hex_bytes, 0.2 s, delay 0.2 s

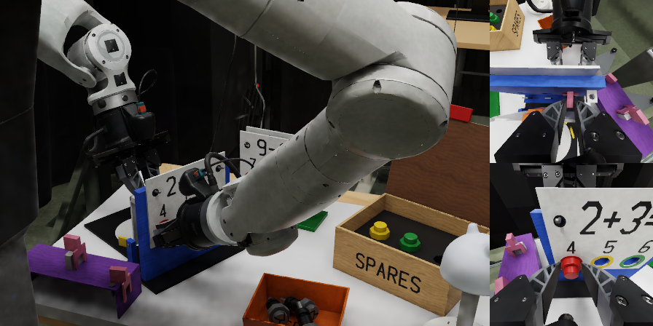R -122 518 857, -59 50 64, 73 0 68, 33. L -161 477 899, 32 89 -33, -73 0 -69, 9. Camera 611, 0 42 91, 100 0 0

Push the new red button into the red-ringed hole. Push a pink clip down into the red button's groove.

8008008008097FD802FFF7E5801835800800800FFF
